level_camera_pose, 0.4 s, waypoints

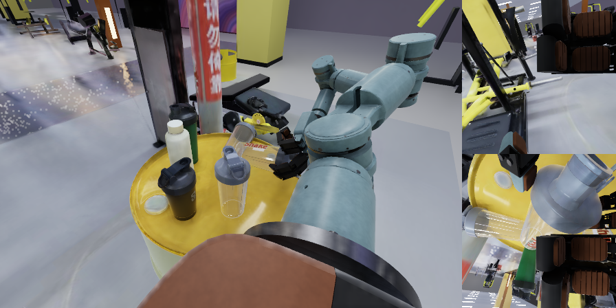R 167 436 561, -61 59 53, 65 -2 76, 85, tips -69 -59 116, -101 -164 116, -72 -167 115, -14 -82 62, 5 -92 52. L -495 711 -211, -88 46 11, 17 9 98, 147, tips -81 47 121, -118 210 87, -92 222 82, -12 82 61, 8 92 53. Base. Head -61 38. Camera 532, 0 60 80, 100 0 0
R542609390439559553565498576085t500500500i500500500m500500500r500500500l500500500 L376678197412546511517509598147t500500500i500500500m500500500r500500500l500500500 B500500500 E500500

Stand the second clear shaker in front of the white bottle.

R541605391441559556568498573037
